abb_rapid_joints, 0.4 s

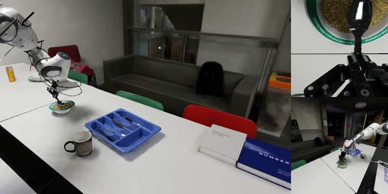R joints -2 35 25 -109 29 147 -96, 593 306 101, -2 50 -87, -100 -1 2, 12. Camera -8 -841 624, 76 51 -41, 57 -82 2
MoveAbsJ [-2.0,34.7,25.0,-109.1,28.7,147.4,-95.6], vmax, fine, tool0;
g_MoveTo 11.6;

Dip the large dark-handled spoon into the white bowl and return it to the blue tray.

MoveAbsJ [-2.2,36.3,25.2,-109.1,28.6,149.0,-97.4], vmax, fine, tool0;
g_MoveTo 0.0;
